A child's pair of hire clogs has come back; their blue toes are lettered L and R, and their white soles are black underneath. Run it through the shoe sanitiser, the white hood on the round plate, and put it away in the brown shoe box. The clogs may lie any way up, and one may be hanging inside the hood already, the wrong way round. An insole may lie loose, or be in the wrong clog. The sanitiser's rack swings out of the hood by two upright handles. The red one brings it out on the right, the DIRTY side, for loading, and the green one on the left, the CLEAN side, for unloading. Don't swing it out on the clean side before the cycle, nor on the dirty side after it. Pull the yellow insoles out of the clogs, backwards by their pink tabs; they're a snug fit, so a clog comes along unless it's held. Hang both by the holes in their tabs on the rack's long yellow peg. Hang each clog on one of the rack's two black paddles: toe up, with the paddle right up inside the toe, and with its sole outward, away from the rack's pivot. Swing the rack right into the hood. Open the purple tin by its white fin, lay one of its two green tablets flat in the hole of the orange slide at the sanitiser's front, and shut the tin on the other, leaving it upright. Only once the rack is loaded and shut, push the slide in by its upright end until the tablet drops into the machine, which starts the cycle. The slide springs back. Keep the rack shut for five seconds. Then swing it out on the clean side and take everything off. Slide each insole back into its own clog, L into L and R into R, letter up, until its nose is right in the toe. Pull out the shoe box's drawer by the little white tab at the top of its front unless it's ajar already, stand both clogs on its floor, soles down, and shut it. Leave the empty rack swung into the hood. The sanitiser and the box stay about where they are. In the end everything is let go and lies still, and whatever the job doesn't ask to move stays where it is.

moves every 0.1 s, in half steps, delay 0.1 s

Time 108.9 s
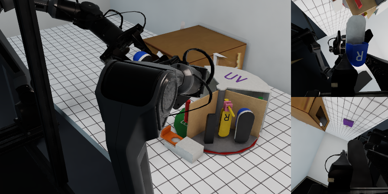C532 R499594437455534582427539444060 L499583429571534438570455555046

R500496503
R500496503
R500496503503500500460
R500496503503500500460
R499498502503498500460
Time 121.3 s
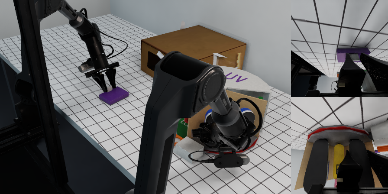C532 R549638426496563578400500495043 L466648502531589466573501568031

R495504496 L505500496500498500492
R495504496 L506500495500498500492
R495504496 L506500495500498497492
R495504496 L506500495501500498495
R497502498 L505500496501500498495
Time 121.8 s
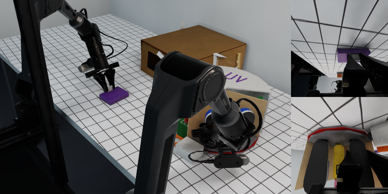C532 R549639426496563578400500495043 L466648502531589466573501568024

L505500496500498497506
L506500495
L506500495
L506500495
L506500495
L506500495
L506500495
L508500493
L506498495505498504500
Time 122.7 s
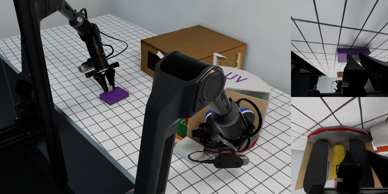C532 R548639426496563578400500495043 L466648502531589466574501568024

L505494496510498510500
L505488496521498519500
L502484497528498526500
L502480497533498530500
L503480500534498531500
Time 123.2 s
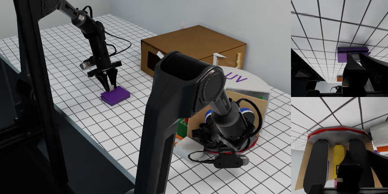C532 R548639426496563578400500495043 L467646500522594475573501568024

L503482500536500532500
L503484500533500530500
L502488501526498522500
L500490500523498520500
L501490498524498521500
